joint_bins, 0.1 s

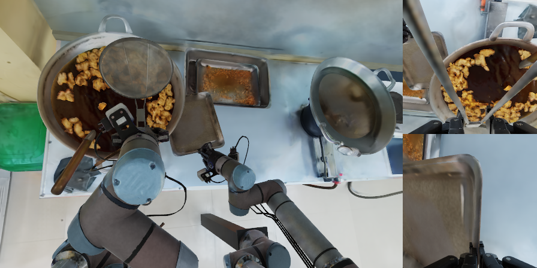R joints 99 -88 137 -169 -78 -91, 449 -37 222, 44 29 -85, -85 -17 -50, 5. L joints 51 -111 98 -98 -72 -40, 459 212 564, 48 2 -88, -8 100 -2, 29. Camera 303 194 1183, 22 -23 -95, -5 -97 23

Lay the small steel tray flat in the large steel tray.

128 128 128 128 128 128 1 128 128 128 128 128 128 0
